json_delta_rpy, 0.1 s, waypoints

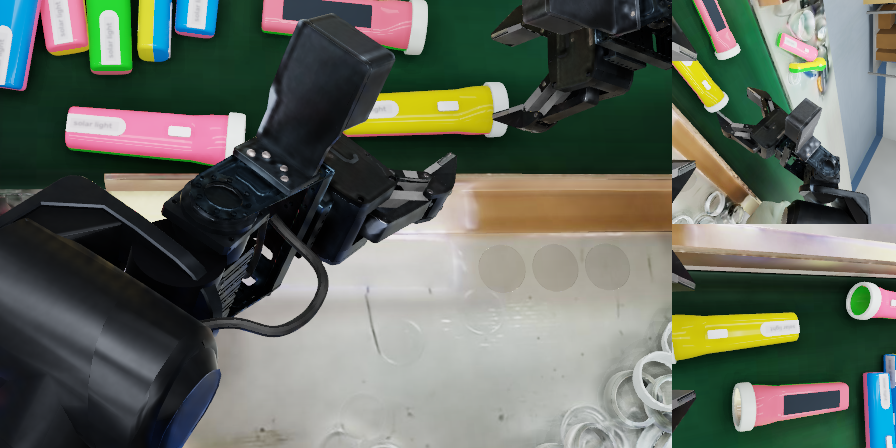R 470 -120 91, 6 45 -89, 100 -7 3, 73. L 354 37 266, 50 -69 -52, -68 -69 25, 73. Camera 157 205 868, 21 -19 -96, -5 -98 19

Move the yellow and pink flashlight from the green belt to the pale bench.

{"right": {"position": {"x": 1.2, "y": 5.3, "z": -2.6}, "rotation": {"roll": -1.0, "pitch": 0.5, "yaw": 2.5}, "grip": 0.67}, "left": {"position": {"x": -6.7, "y": -6.7, "z": -1.0}, "rotation": {"roll": 0.1, "pitch": 0.5, "yaw": -1.5}, "grip": 0.68}}
